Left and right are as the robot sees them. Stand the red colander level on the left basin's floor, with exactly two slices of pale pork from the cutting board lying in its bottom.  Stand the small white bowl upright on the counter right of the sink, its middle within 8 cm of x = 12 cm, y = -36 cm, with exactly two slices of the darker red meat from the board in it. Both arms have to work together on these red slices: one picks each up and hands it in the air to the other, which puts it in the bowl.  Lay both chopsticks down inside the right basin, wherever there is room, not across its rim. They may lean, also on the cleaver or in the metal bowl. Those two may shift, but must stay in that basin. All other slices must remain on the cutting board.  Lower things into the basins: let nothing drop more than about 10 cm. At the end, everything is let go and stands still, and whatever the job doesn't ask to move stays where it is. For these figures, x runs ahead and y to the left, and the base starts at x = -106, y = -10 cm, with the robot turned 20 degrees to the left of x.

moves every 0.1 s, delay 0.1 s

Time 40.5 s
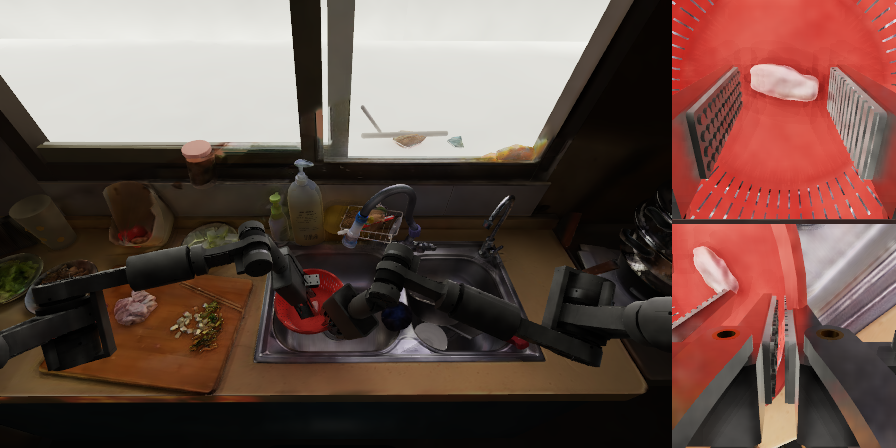C547 R495685340472591529561541432003e590617302 L486689355528595510518504402044e398609312 E500547

L500486501
L501487501
L501487500
L500487500e496493507
L500486501e496492507
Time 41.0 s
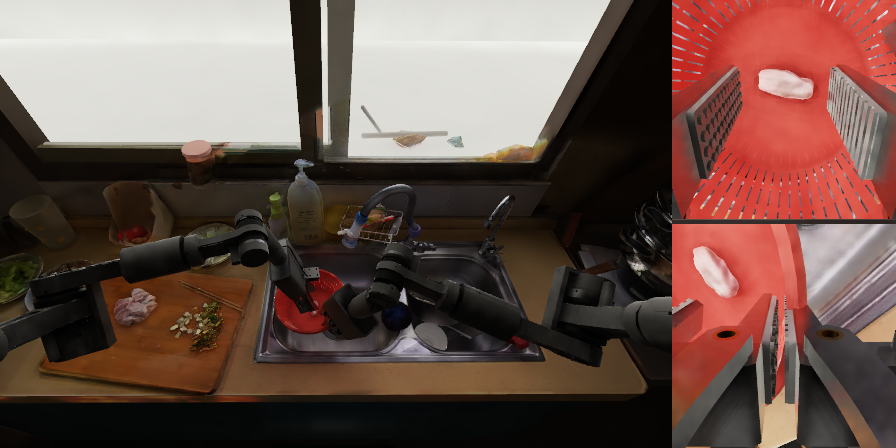C547 R495685340472591529561541432003e590617302 L486681355528595510519504402044e397607314 E500547

L500486502
L501487501
L500487500
L500486500
L500486501
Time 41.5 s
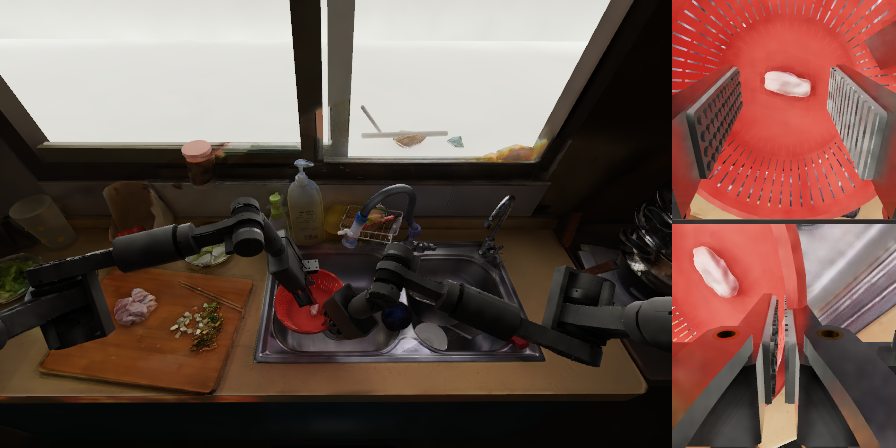C547 R495685340472591529561541432003e590617302 L486675355528595510519504402044e396604317 E500547

L501486501
L501492500
L500498500
hold
hold
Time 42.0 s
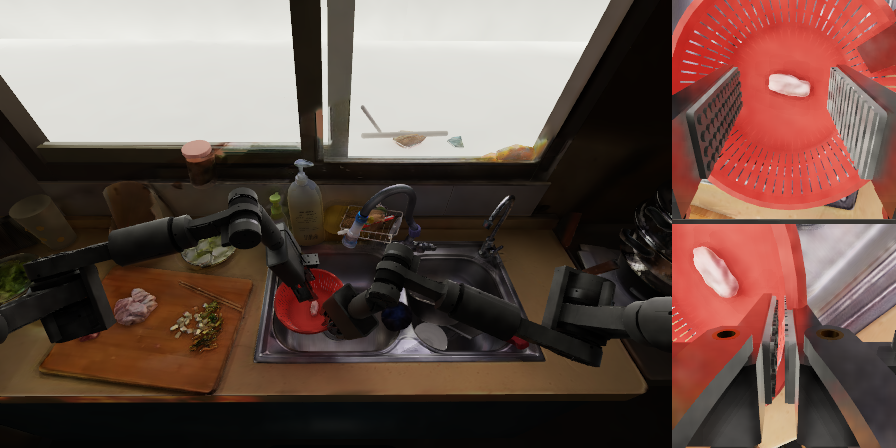C547 R495685340472591529561541432003e590617302 L486670355528595510518505402044e396602318 E500547

hold
L498500502e499500499
L492502505501501500500e496501499
L484505509501502501500e491502497
L475508513501503502500e489503496
L467509516501503503500e485503495
L459511518501504504500e481504493
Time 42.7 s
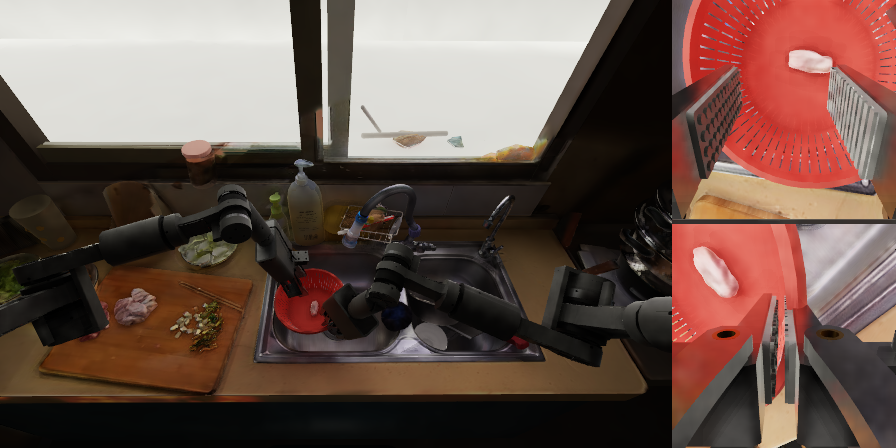C547 R495685340472591529561541432003e590617302 L478672359527596510514507401044e391603317 E500547

L452513519501505504500e478504492
L445515518501505504500e475504490
L439516517501506505500e473504488
L433516515500506505500e473504487
L428516513500507505500e471503486
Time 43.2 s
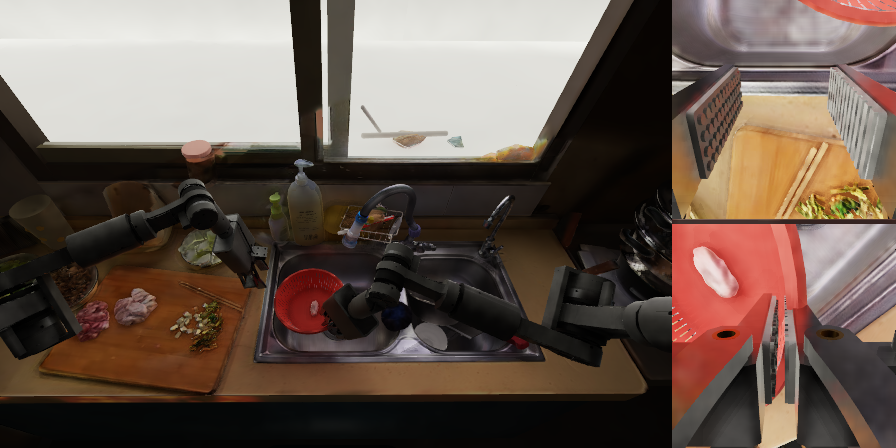C547 R495685340472591529561541432003e590617302 L449680369520597510501510400044e379605312 E500547

L426515509500507506500e471502485
L424515504500507506500e472501484
L423514501499508506500e472500483
L422512497498507506500e473499483
L425510494498507505500e474498483
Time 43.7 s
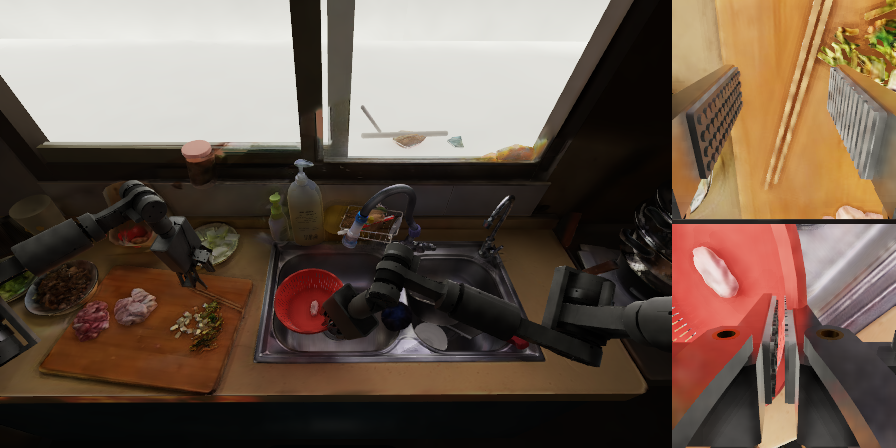C547 R495685340472591529561541432003e590617302 L409687372510599507484508402044e364606303 E500547

L429508491498507505500e475497483
L434506489498507504500e477497483
L440504487498506504500e480497484
L447503487498505504500e482496486
L455502488498505503500e485496488
